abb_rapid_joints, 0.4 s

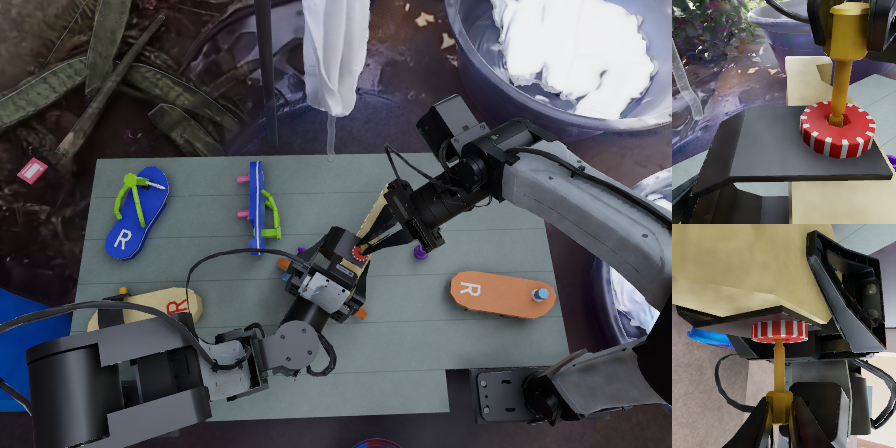R joints 28 99 69 -55 -59 90, 213 -61 304, -36 78 -52, -88 -46 -8, 11. L joints -75 117 31 74 -44 -2, 218 -28 230, 85 -50 -15, -52 -85 -10, 75. Camera 55 3 883, 31 -3 -95, -3 -100 2
T_ROB_R: MoveAbsJ [27.9,99.0,68.9,-55.1,-58.7,90.3], vmax, fine, tool0;
T_ROB_R: g_MoveTo 11.2;
T_ROB_L: MoveAbsJ [-74.9,116.9,30.6,74.5,-43.9,-2.0], vmax, fine, tool0;
T_ROB_L: g_MoveTo 74.9;

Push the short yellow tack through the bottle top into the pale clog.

T_ROB_R: MoveAbsJ [27.7,99.1,68.6,-54.2,-59.0,90.1], vmax, fine, tool0;
T_ROB_R: g_MoveTo 0.0;
T_ROB_L: MoveAbsJ [-74.8,117.0,30.5,74.5,-43.8,-2.1], vmax, fine, tool0;
T_ROB_L: g_MoveTo 34.1;
